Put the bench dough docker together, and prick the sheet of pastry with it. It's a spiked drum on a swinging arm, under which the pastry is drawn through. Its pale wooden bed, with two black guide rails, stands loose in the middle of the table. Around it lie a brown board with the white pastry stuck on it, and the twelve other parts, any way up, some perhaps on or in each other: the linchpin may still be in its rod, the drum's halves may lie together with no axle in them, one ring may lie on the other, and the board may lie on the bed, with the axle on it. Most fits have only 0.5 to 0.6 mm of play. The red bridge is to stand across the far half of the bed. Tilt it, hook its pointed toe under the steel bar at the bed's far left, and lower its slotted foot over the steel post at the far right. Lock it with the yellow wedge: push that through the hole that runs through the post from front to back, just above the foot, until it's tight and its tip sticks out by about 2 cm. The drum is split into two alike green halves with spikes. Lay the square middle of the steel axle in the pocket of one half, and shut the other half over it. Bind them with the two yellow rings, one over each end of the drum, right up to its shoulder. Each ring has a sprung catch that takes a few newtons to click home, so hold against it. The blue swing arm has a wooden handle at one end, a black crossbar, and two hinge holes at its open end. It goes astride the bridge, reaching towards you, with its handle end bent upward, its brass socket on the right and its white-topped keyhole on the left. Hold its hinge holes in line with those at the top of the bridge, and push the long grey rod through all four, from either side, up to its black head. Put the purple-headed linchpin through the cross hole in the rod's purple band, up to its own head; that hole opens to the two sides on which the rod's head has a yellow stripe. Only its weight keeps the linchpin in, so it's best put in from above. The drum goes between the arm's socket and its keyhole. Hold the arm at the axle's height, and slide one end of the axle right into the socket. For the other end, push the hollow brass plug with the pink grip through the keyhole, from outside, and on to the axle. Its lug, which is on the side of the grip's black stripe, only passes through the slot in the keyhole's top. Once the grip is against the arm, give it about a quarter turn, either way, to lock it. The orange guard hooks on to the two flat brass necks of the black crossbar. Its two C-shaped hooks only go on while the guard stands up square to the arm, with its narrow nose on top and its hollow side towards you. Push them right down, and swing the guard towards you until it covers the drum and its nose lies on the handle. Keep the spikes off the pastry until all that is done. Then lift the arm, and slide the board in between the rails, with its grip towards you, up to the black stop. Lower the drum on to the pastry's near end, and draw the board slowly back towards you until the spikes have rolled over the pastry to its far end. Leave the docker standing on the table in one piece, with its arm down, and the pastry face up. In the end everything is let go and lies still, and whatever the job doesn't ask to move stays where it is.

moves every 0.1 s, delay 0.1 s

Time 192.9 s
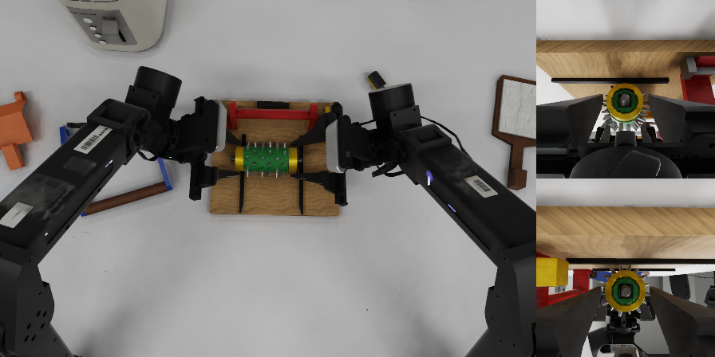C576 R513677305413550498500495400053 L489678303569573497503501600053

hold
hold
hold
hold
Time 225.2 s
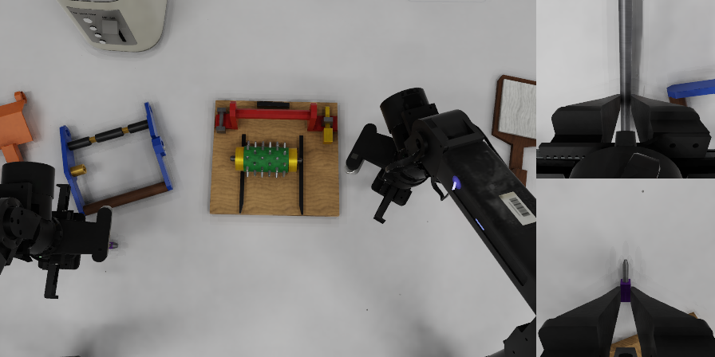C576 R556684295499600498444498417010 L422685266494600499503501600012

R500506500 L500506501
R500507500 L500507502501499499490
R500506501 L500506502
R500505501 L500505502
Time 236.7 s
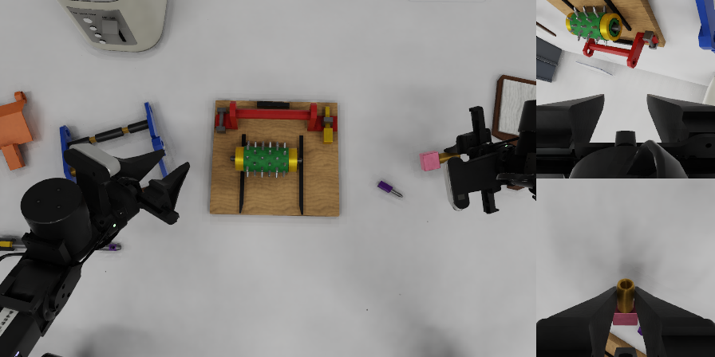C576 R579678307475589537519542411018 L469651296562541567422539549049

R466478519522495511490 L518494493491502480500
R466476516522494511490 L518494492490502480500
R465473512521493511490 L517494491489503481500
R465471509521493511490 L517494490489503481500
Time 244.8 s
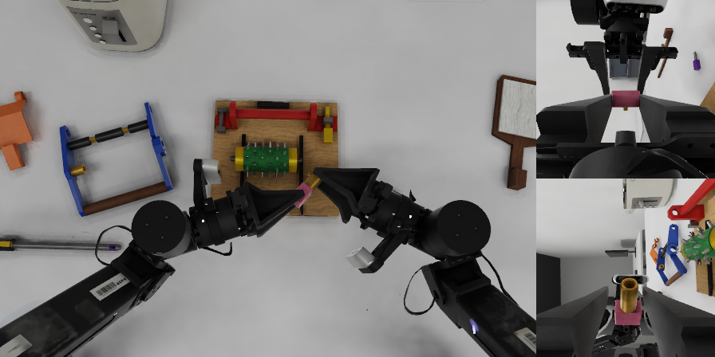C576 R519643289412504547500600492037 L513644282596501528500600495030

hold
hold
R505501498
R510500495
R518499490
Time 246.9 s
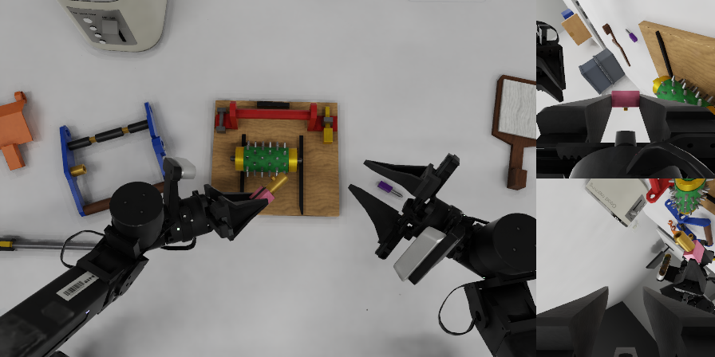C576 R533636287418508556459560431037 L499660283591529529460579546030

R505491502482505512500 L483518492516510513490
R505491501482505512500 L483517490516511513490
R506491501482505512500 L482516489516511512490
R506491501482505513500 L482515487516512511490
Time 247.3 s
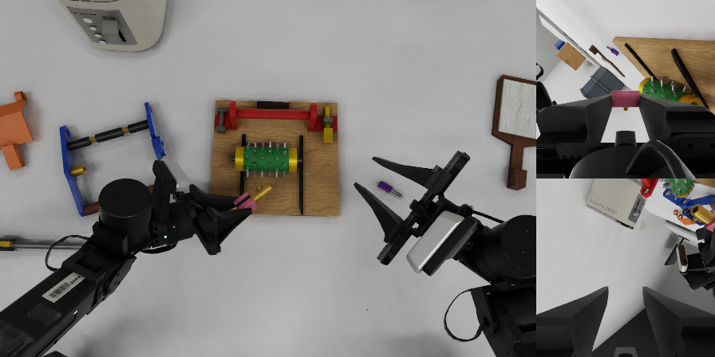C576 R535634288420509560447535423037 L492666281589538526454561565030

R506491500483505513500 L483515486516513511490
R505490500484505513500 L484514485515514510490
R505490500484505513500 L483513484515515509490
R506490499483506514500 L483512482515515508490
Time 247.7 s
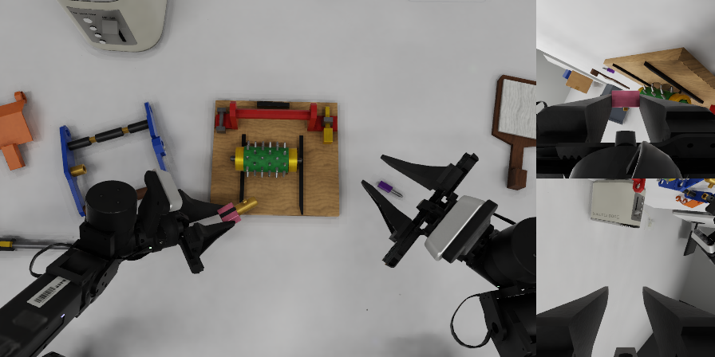C576 R537632288423510563438508422037 L486671277586546523457539581030

R506490499484506514500 L485511480515516508490
R506490499484506514500 L486510479514516507490
R506490499484505513500 L486509478514516506490
R506490498485505514500 L487508478513516504490
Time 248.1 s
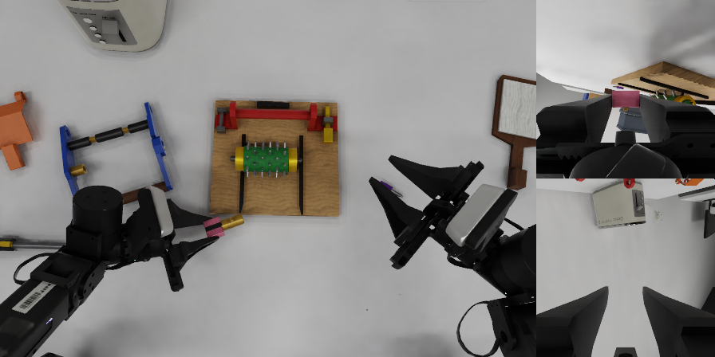C576 R539630287426511566433480428037 L479676272584551519469517593030

R506491497485506514500 L488508478513516502490
R507490497485506514500 L493511482508512500490
R506490497486506513500 L498513487504508499490
R504492499491504509500 L500508492501504498490
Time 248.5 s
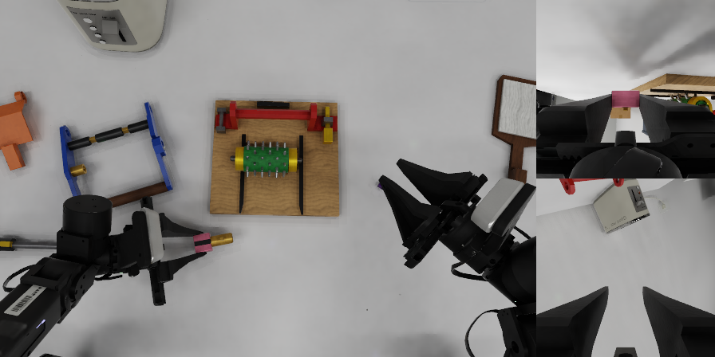C576 R541628286429512569434454440037 L475681266583554514482501598030

R504492498491504509500 L501504494500503497490
R505491497489505512500 L502504495499502497490
R507489496488506514500 L502503494498502497490
R507490496488506513500 L502499495498502497490
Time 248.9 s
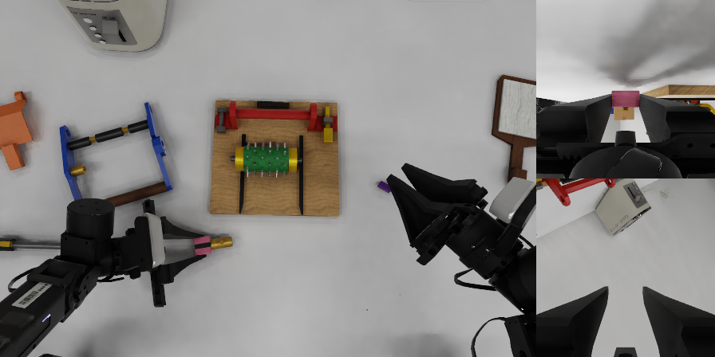C576 R543626285431513571439437453037 L474684266583554514484499599030

R504492497492504509500 L502497494498502497490
R504493498493504509500 L502497494498502497490
R505492497492505510500 L502497494498502497490
R505491497494504509500 L502497494498502497490
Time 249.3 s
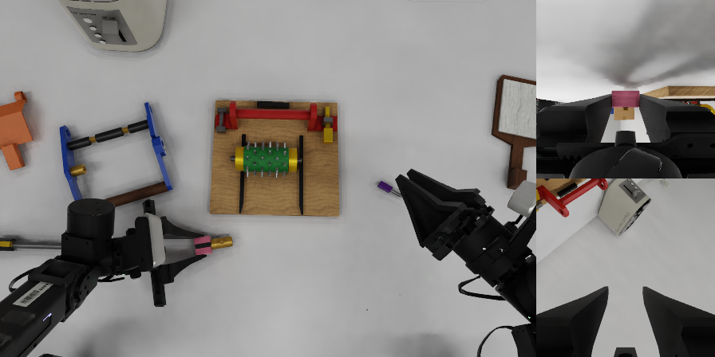C576 R544625283434514574446423466037 L474684266583553514484499599030

R504492498496503507500 L501498495
R503493498496503506500 L501500497
R502493498498502503500 L500500498
R501493499
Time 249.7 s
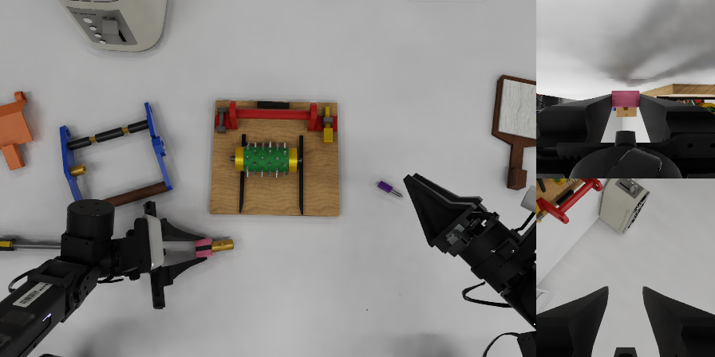C576 R546624282436515575453415476037 L475684265585552512486500599030

R500494500
R501494500503500500500
R501494500503500500500
R500494500503500500500
R500495500503500500500
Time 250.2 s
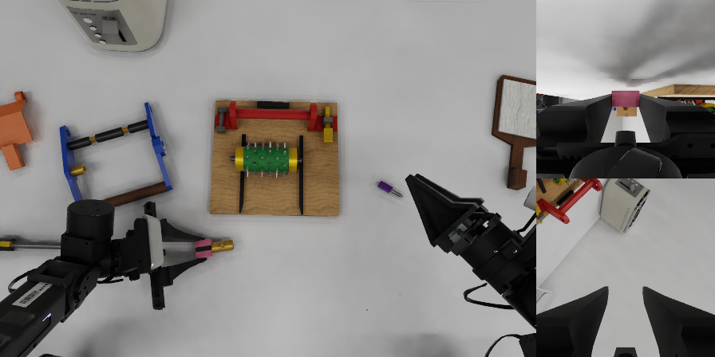C576 R546624282436515576453415477037 L475684264585552512486501599030

R500496500
R500498500
hold
hold
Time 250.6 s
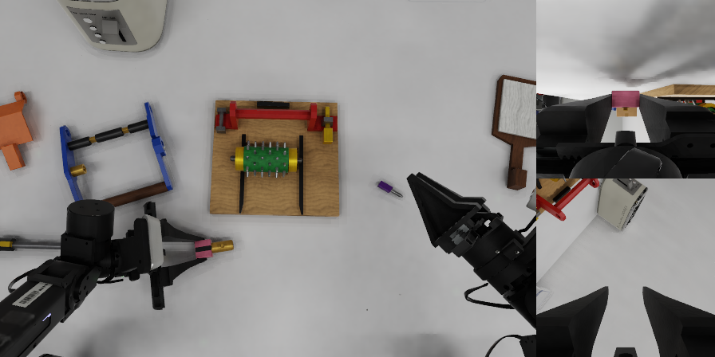C576 R546623282436513576453415475037 L475684264585552512486501599030

hold
L501503500
L501506500
L501506501
L501505501
L501506501
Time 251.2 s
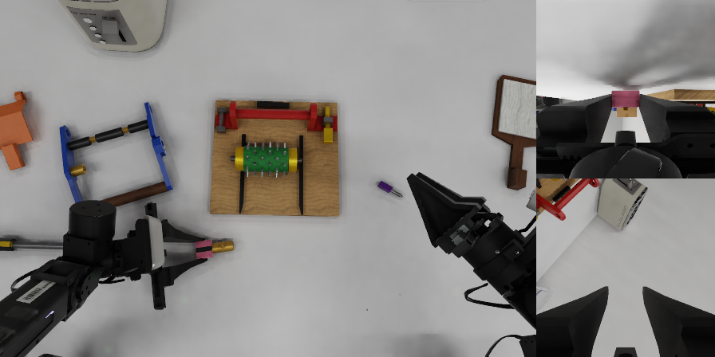C576 R546623282436513576453415475037 L475685264585552512486501599030

L500505501
L500503501
hold
hold
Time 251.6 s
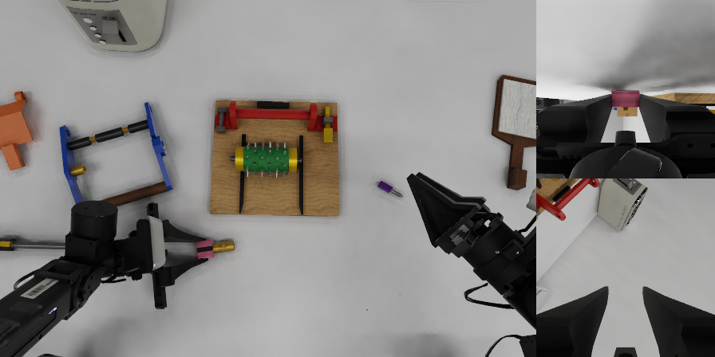C576 R546623282436513576453415475037 L475686264585551511486501599030

hold
hold
L500502500500499501514
L500501500500499501512
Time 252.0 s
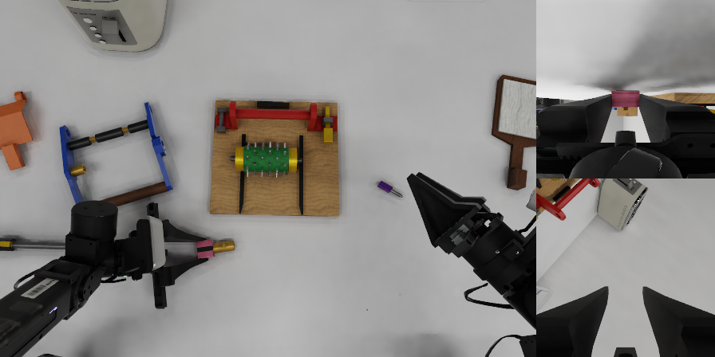C576 R546623282436513576453415475037 L475686264585551512486500599030

L499501500499499501510
L499502501
hold
hold
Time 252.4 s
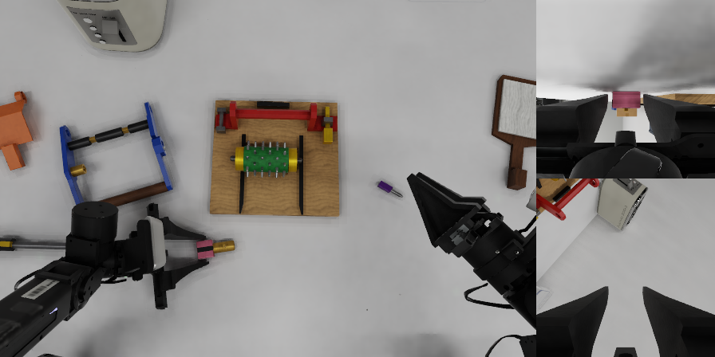C576 R546623282436513576453415475037 L475687264585551512486501599041

hold
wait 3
L494497499
L489494499
L481489498
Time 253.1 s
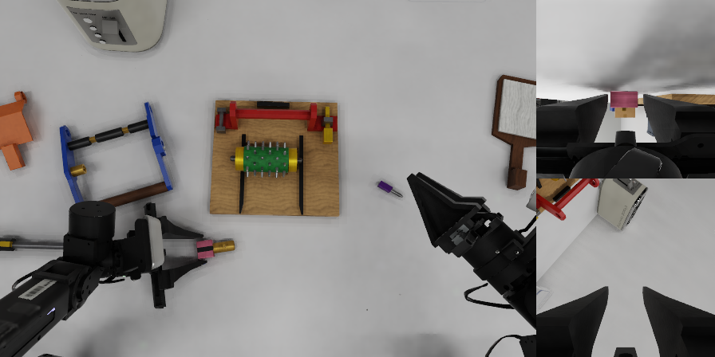C576 R546623282436513576453415475037 L473686265584552513484501599041

L476484497499501500500
L478483507498501501491
L482484517497501503491
L487487519497500503494
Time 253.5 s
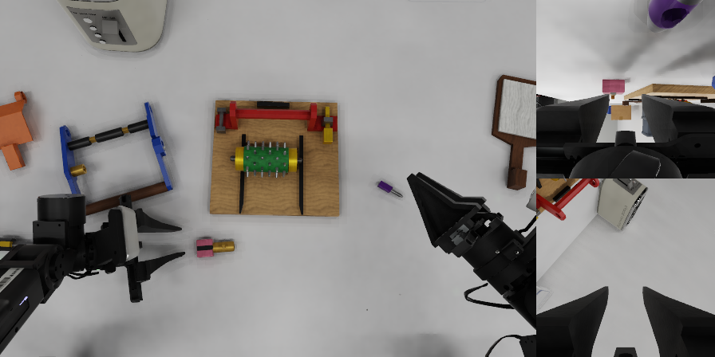C576 R546623282436513576453415475037 L465681269583555514482501598035

L488490521496499504500
L487492525495499505500
L486491529496499506500
L491494517497499504500
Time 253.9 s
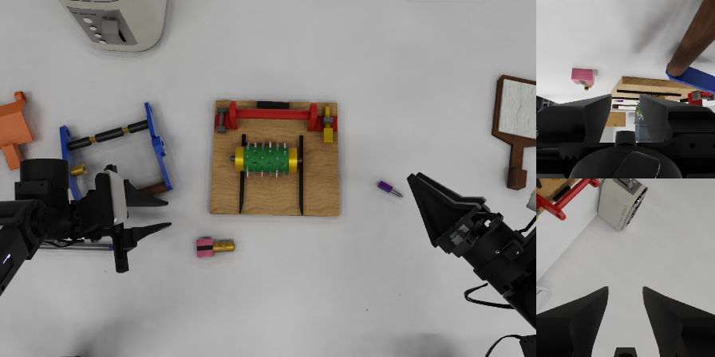C576 R546623282436513576453415475037 L460676280579560514480503598032

L489494516496499504500
L485493522494499505500
L482491528495498506500
L489494516496499504500
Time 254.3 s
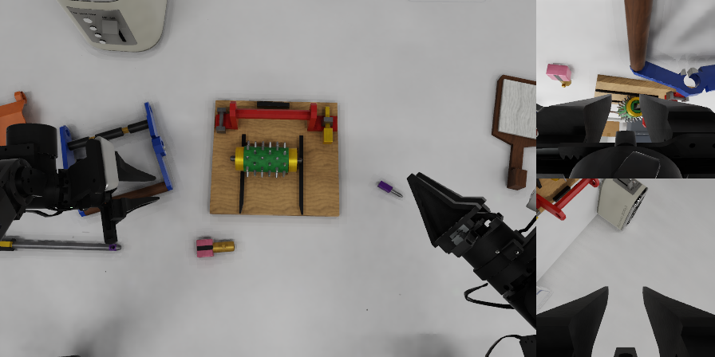C576 R546623282436513576453415475037 L455673291574566513478505597032

L487495515495500504500
L482493520494500505500
L477492525494499506500
L486495513494499504500
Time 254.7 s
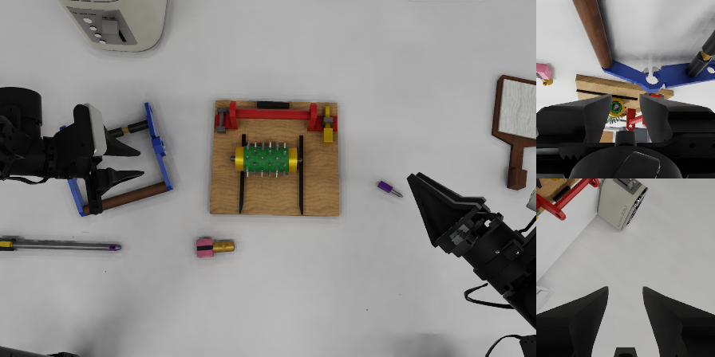C576 R546623282436513576453415475037 L448670301568572512475507597032

L484498510493500505500
L478497515492500506500
L474497518493500506500
L476504513492500506500
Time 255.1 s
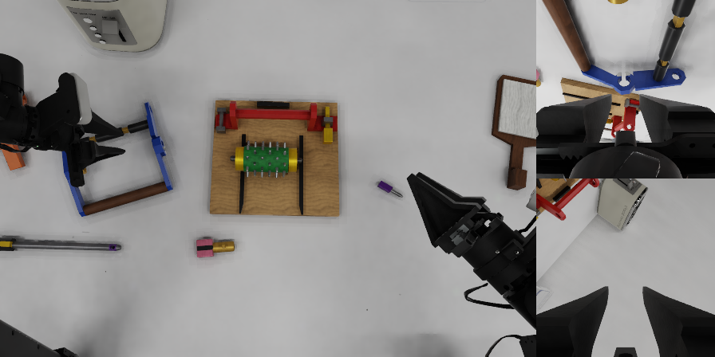C576 R546623282436513576453415475037 L440669309561579508473511596032

L480510508492500505500
L483512505493501504500
L486509504494501503500
L489507503495501502500
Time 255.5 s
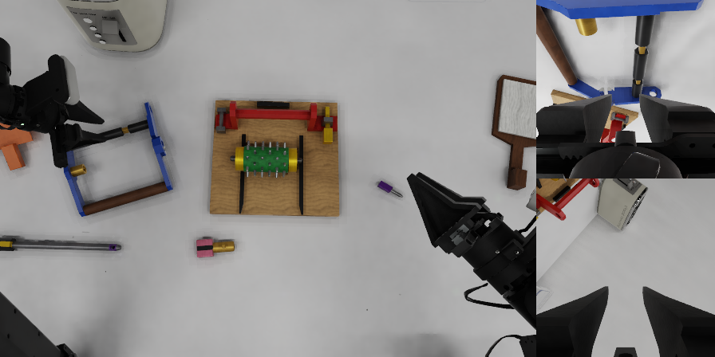C576 R546623282436513576453415475037 L432672314555584503472516595032

L494505500496500500500
L495505499497500500500
L495505499497501500500
L495506499497501500500
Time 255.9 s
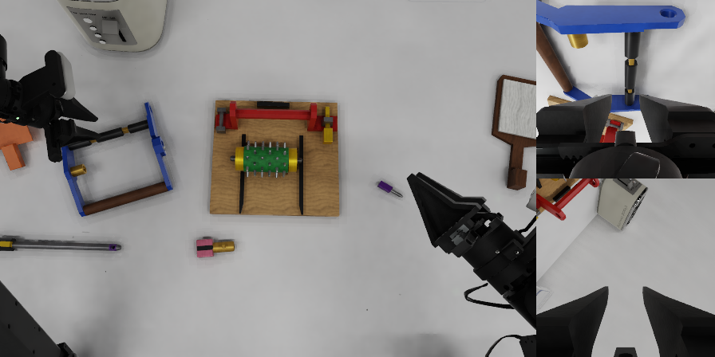C576 R546623282436513576453415475037 L429673316553585501471517594032

L496506499497501500500
L496505499497501500500
L496505499497501500500
L497504498497500499500
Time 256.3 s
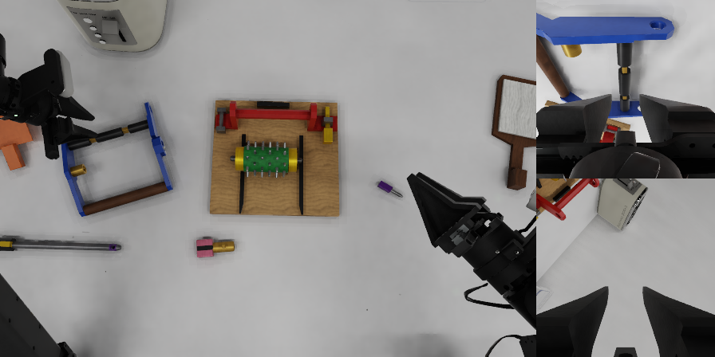C576 R546623282436513576453415475037 L427675317551586499471518594032

L500502497
L501501497
L502501497
L502501497
L502501497
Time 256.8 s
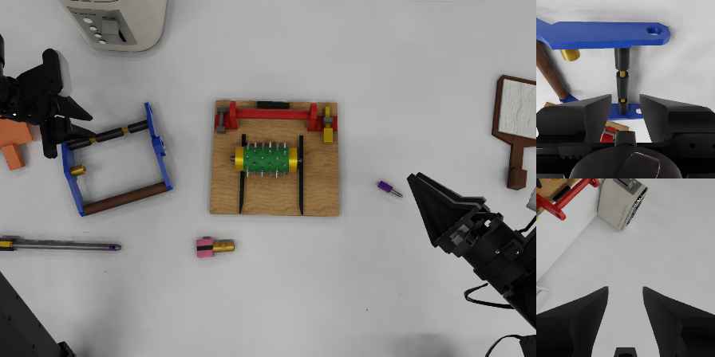C576 R546623282436513576453415475037 L426676317551586498471519594032

L502501498
hold
hold
hold
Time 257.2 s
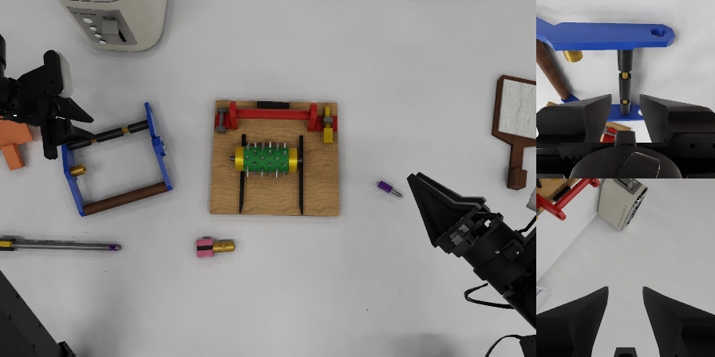C576 R546623282436513576453415475037 L426676316551586497471521593032

hold
hold
hold
L503505500
L506511500
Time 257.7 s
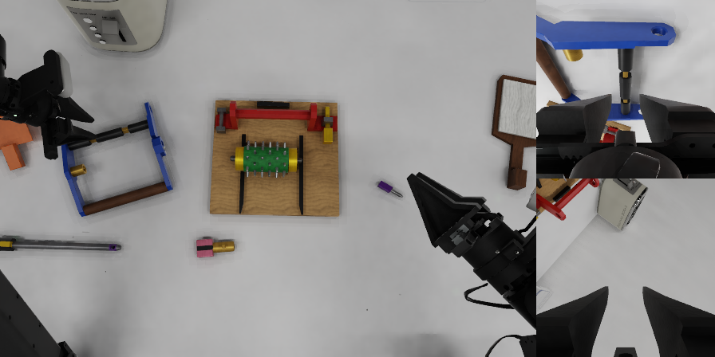C576 R546623282436513576453415475037 L426676316552585497471521593032

L509514501
L509512502
L508510502
L506507502
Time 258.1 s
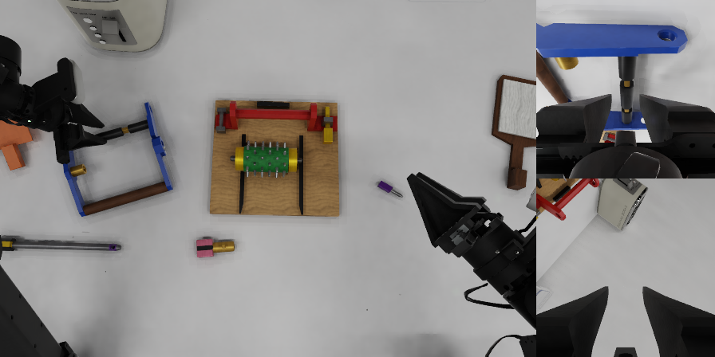C576 R546623282436513576453415475037 L429681316552585496472522593032

L505505502
L505504502
L504504502
L505504502
